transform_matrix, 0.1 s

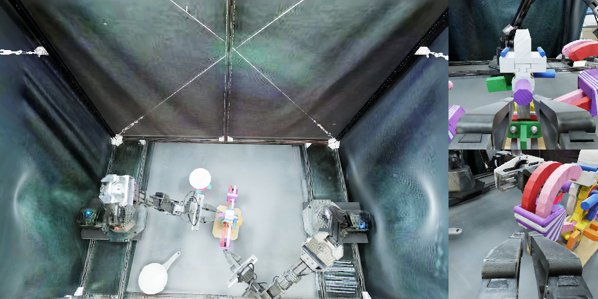R -142 -5 129, 75 65 -11, 66 -75 -2, 0. L 0 22 135, -13 -99 -2, -99 13 0, 19. Camera -219 16 1240, 44 -1 -90, 1 -100 1
right matrix: 0.095 0.657 0.748 -0.142 0.060 -0.753 0.655 -0.005 0.994 -0.017 -0.111 0.129; gripper: 0.000
left matrix: -0.003 -0.992 -0.127 0.000 -0.023 0.127 -0.992 0.022 1.000 0.000 -0.023 0.135; gripper: 0.019

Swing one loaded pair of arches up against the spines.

right matrix: 0.088 0.650 0.754 -0.128 0.054 -0.759 0.648 -0.003 0.995 -0.016 -0.102 0.147
left gripper: 0.008
